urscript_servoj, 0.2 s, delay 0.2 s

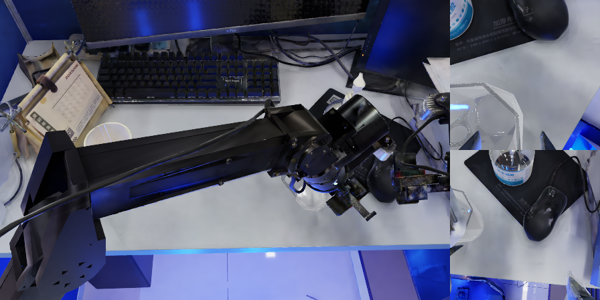R joints 2 43 53 -63 0 0, 205 -300 203, 57 2 -82, 2 -100 0, 84. L joints -65 131 116 -44 -7 -3, 253 -205 105, 29 -42 -86, -86 -51 -4, 43. Camera -41 -6 627, 58 -3 -81, -6 -100 0
servoj([0.0296, 0.7467, 0.9196, -1.0990, -0.0058, -0.0083]) # right
rq_move(12) # right
servoj([-1.1335, 2.2846, 2.0245, -0.7721, -0.1258, -0.0520]) # left
rq_move(130) # left

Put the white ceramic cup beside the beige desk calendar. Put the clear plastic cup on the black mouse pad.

rq_move(10) # right
servoj([-1.1027, 2.1233, 1.9737, -0.8633, -0.1058, -0.0235]) # left
rq_move(62) # left
